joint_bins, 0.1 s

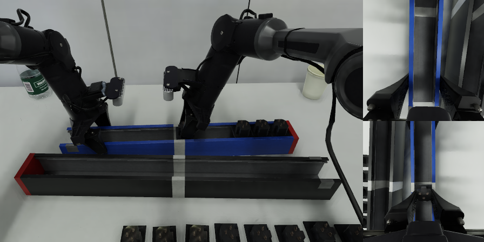R joints 25 136 -114 21 67 -74, 422 -18 67, -3 36 -93, 100 4 -2, 32. L joints -11 124 -91 -17 60 87, 413 170 42, -2 -27 -96, -100 -3 3, 62. Camera 8 -5 435, 76 -1 -65, -1 -100 0

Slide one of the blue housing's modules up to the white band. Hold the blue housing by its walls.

129 128 127 126 128 130 180 128 128 128 128 128 128 131
